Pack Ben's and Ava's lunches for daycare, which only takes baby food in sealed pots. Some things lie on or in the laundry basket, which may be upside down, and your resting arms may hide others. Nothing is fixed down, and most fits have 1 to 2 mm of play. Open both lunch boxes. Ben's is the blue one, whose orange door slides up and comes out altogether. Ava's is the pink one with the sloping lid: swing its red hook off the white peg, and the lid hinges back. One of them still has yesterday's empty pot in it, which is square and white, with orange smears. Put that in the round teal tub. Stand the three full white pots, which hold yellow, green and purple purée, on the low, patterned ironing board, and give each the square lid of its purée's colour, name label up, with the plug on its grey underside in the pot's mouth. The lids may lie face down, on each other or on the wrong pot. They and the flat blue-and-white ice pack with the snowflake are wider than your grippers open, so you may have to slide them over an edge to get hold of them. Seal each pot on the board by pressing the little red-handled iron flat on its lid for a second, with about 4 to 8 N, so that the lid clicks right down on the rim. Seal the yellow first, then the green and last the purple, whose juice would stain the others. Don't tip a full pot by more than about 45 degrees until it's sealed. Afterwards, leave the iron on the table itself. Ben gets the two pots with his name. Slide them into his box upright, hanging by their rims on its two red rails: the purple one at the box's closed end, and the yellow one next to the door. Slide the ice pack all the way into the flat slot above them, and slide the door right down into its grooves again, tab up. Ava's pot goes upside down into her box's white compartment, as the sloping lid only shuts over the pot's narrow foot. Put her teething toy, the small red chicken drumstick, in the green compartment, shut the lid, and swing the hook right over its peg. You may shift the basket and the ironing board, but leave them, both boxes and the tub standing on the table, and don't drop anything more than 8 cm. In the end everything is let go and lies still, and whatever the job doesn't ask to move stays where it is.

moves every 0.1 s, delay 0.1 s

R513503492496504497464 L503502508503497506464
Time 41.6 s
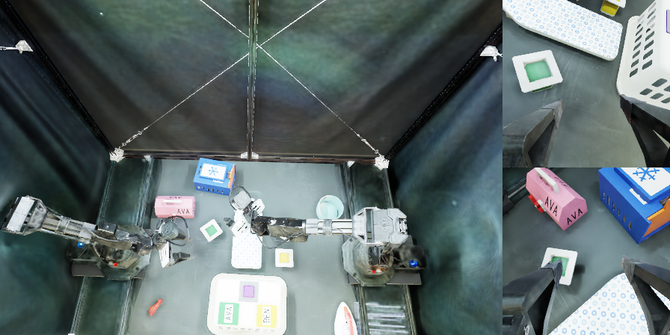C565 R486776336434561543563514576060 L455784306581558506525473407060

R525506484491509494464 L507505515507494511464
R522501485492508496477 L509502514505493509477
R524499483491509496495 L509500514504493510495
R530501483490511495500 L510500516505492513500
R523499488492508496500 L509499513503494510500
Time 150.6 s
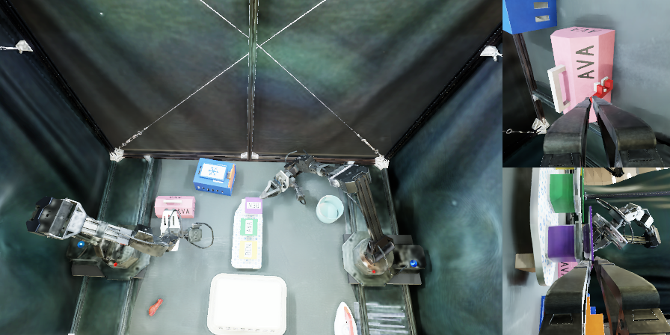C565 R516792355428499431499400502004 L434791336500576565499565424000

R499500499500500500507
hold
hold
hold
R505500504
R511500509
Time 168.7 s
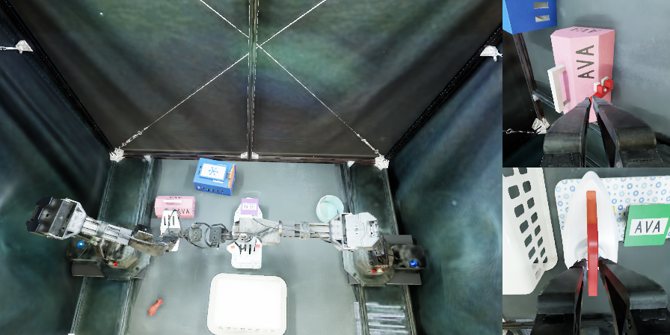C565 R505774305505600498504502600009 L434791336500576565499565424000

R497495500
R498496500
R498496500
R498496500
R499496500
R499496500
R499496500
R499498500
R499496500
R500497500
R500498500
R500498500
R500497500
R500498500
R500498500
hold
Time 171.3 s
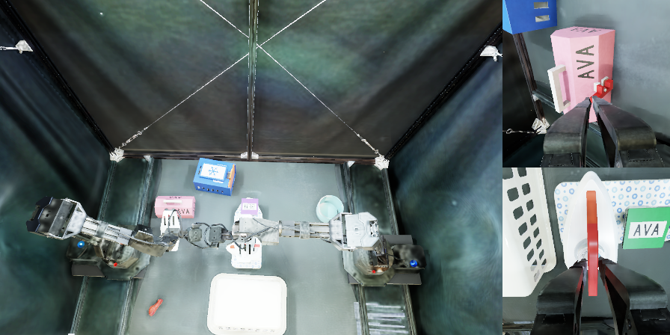C565 R504775305504600498504502600009 L434791336500576565499565424000

R504524500500500496491
R504524500500500496491
R504521500500500495491
R504517500499500495491
R503514500499500496491
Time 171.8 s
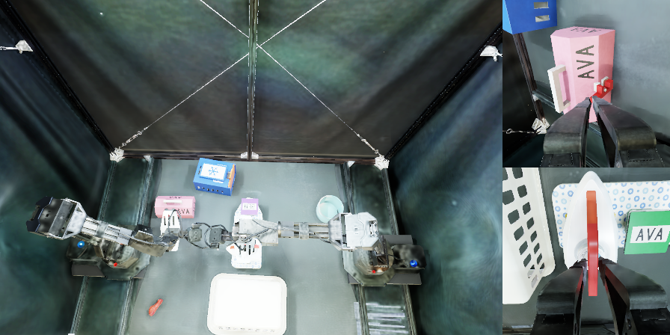C565 R504778305504600498504502600009 L434791336500576565499565424000

R501511500500500497491
R501511500
R502511500
R501511499
R501511499
R501512499
R501511499
R501509499
R502509499
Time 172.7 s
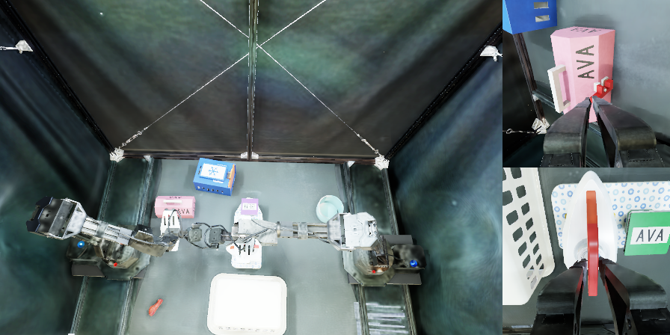C565 R504778305505600498504502600009 L434791336500576565499565424000

R503509500
R502508500
R502508500
R503509499
R502508499
R502509499
R503509499
R502508499
R502508499
R503509500
R502508499
R502509499
R502509500
R502508499
R501493500500500500491
R500479500500500502491
R500481515500500501491
R500486529500500500491
R501490541
R502494546500502499491
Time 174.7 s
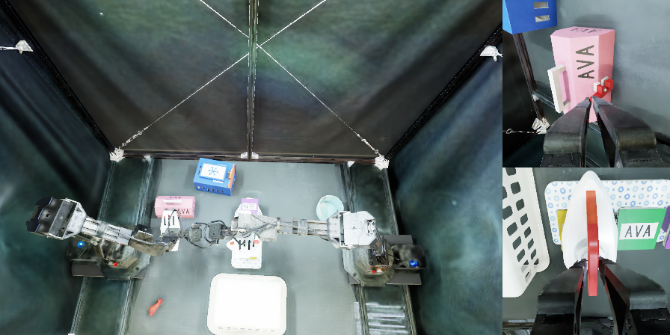C565 R504775312506600498503502600009 L434791336500576565499565424000

R502495536
R501499529
R500501524
R500501517
R500504509
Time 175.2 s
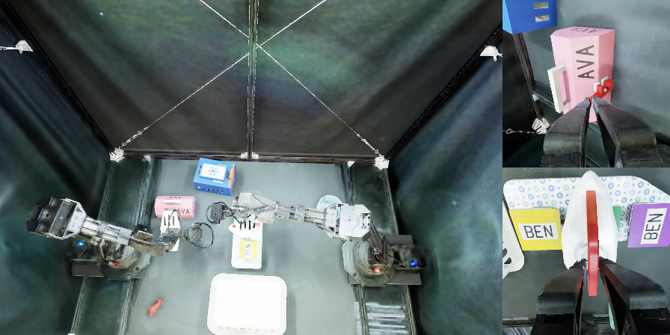C565 R505776325508600498505502600009 L434791336500576565499565424000

R501506504500500500491
R502508500
R503509499
R502509499
R503506500
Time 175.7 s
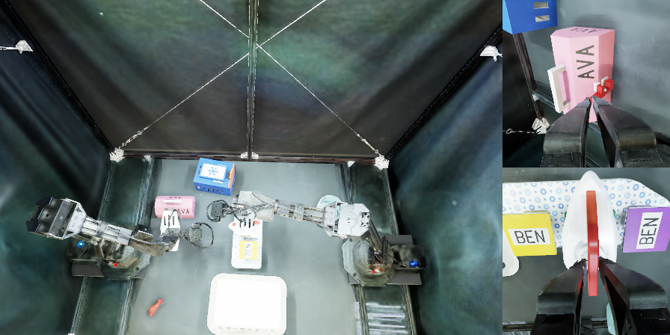C565 R505779326507600498505501600009 L434791336500576565499565424000

R504507500
R504511499
R504511500
R503511499
R503510500
